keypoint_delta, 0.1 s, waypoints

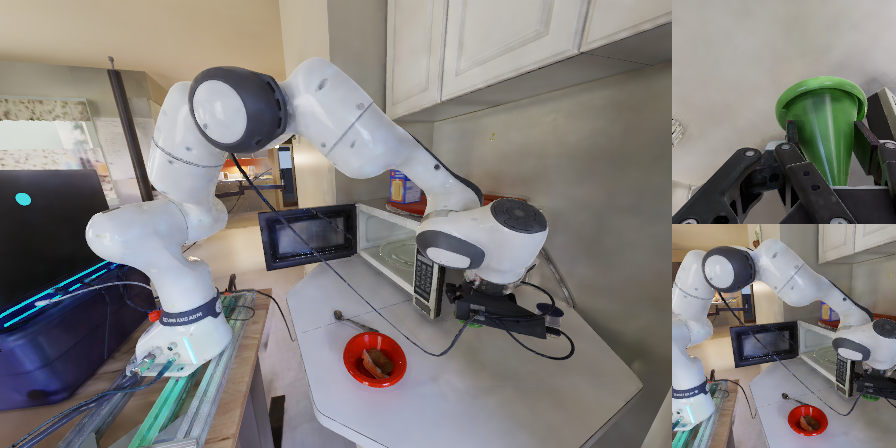R 334 373 467, 20 85 49, -93 0 37, 44. Camera 493, -1 28 96, 100 4 0

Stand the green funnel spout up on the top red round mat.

R493496498460500517534499487
